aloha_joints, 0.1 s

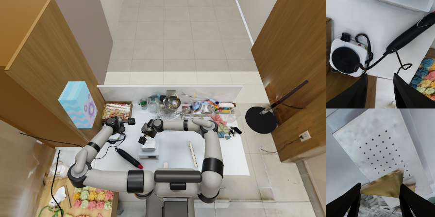R joints -75 6 -83 -96 -12 21 -74, 347 154 199, 0 0 -100, 46 89 0, 47. L joints -86 84 -85 -115 12 34 -67, 341 344 285, 0 0 -100, -97 -26 0, 33. Camera -111 47 1346, 50 2 -86, 1 -100 -1
[-1.504, 1.467, -1.485, -2.007, 0.205, 0.590, -1.172, 0.37, -1.301, 0.097, -1.443, -1.673, -0.208, 0.364, -1.293, 0.53]

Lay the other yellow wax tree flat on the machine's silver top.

[-1.504, 1.467, -1.485, -2.007, 0.205, 0.590, -1.172, 0.37, -1.276, 0.052, -1.450, -1.627, -0.227, 0.381, -1.284, 0.51]
